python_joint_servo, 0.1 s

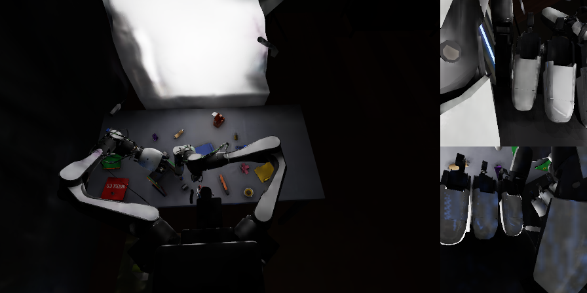R joints -7 -98 45 -58 -70 45, 285 137 151, -31 71 -64, -94 -12 32, 30, tips 40 101 70, 42 46 77, 24 76 9, 40 74 -4, 55 73 -17. L joints 32 -45 76 101 -87 25, 320 242 123, -24 10 -96, -41 -91 1, 19, tips 33 -94 72, 32 -48 74, 19 -71 12, 33 -72 -1, 47 -71 -13. Camera -169 -33 1194, 48 -3 -88, -4 -100 1
right.servo_j([-0.130, -1.705, 0.788, -1.019, -1.219, 0.783])
right.gripper.move(0.030)
right.move_thumb(0.040, 0.101, 0.070)
right.move_index(0.042, 0.046, 0.077)
right.move_middle(0.024, 0.076, 0.009)
right.move_ring(0.040, 0.074, -0.004)
right.move_little(0.055, 0.073, -0.017)
left.servo_j([0.561, -0.794, 1.332, 1.767, -1.527, 0.428])
left.gripper.move(0.019)
left.move_thumb(0.033, -0.094, 0.072)
left.move_index(0.032, -0.048, 0.074)
left.move_middle(0.019, -0.071, 0.012)
left.move_ring(0.033, -0.072, -0.001)
left.move_little(0.047, -0.071, -0.013)

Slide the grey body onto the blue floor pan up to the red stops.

right.servo_j([-0.116, -1.749, 0.841, -1.071, -1.218, 0.699])
right.gripper.move(0.027)
right.move_thumb(0.039, 0.102, 0.070)
right.move_index(0.042, 0.045, 0.077)
left.servo_j([0.456, -0.716, 1.340, 1.816, -1.563, 0.319])
left.gripper.move(0.026)
left.move_index(0.032, -0.048, 0.073)
